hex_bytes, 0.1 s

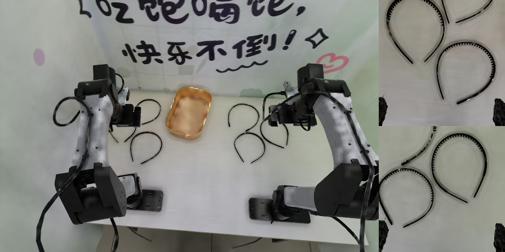R 328 661 415, -1 97 25, 100 0 1, 94. L -218 661 408, -1 97 26, 100 0 3, 93. Camera 824, 1 86 51, 100 -1 0

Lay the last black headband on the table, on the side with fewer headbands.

done
